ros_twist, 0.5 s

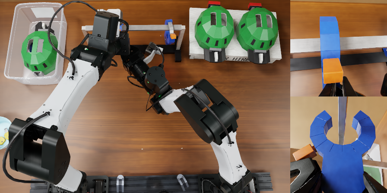R 453 104 151, 79 61 9, 12 0 -99, 42. L 461 105 191, 67 -19 -71, -11 -98 16, 10. Camera 30 32 894, 31 -1 -95, -2 -100 0

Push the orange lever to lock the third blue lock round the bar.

right_twist: {linear: {x: 0.000, y: 0.000, z: 0.001}, angular: {x: 0.01, y: 0.00, z: 0.00}}
right_gripper: {position: 0.000}
left_twist: {linear: {x: 0.026, y: -0.003, z: 0.031}, angular: {x: 0.00, y: 0.00, z: 0.00}}
left_gripper: {position: 0.010}
